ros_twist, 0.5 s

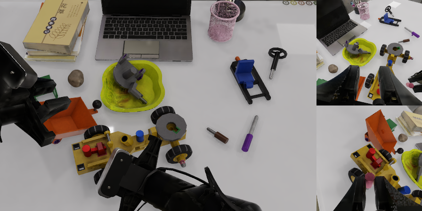R 260 39 134, 54 62 -57, 84 -41 34, 11. L 328 135 286, 61 -55 -57, -74 -65 -16, 24. Camera 6 -37 726, 56 -1 -83, -1 -100 0

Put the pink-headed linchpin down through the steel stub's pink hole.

right_twist: {linear: {x: 0.038, y: -0.117, z: -0.010}, angular: {x: 0.25, y: 0.13, z: -0.63}}
right_gripper: {position: 0.000}
left_twist: {linear: {x: 0.000, y: 0.000, z: 0.000}, angular: {x: 0.00, y: 0.00, z: 0.00}}
left_gripper: {position: 0.024}
